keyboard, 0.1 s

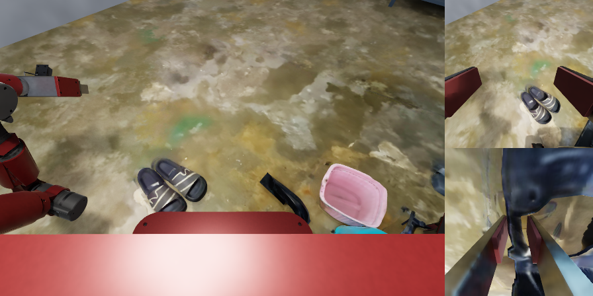R 875 935 212, -3 100 8, -68 4 -73, 23. L -437 400 468, -4 68 73, 100 2 3, 92. Base. Camera 1008, 0 83 56, 100 0 0

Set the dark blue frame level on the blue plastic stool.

R> d7 r10 x23 L> x1
